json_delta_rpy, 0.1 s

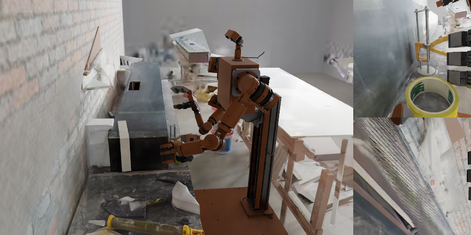R 332 -434 245, 92 -2 -39, 2 100 0, 114, tips -129 -30 147, -226 -162 111, -204 -195 108, -176 -221 95. L 365 49 64, 78 -49 -40, -34 -86 39, 90, tips -130 49 137, -181 149 126, -157 179 123, -129 202 112. Camera 565 1836 960, -10 -93 -34, -99 11 0

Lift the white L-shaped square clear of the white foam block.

{"left": {"position": {"x": 0.8, "y": 0.1, "z": 6.4}}}
